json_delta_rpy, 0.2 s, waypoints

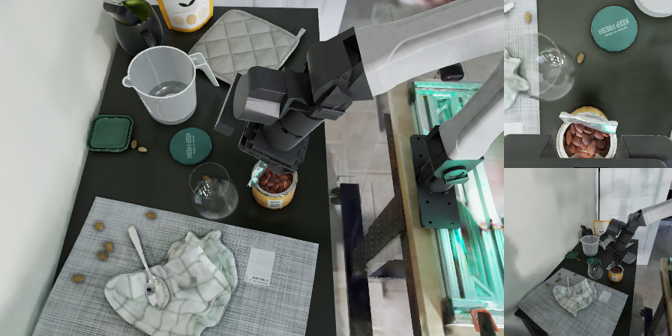R 302 33 104, 37 -6 -93, -19 -98 -1, 19. Camera 325 349 703, 4 -46 -89, -100 -8 0

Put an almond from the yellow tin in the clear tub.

{"arm": {"position": {"x": -9.0, "y": 0.0, "z": -12.4}, "rotation": {"roll": -0.1, "pitch": 2.6, "yaw": -1.0}}}
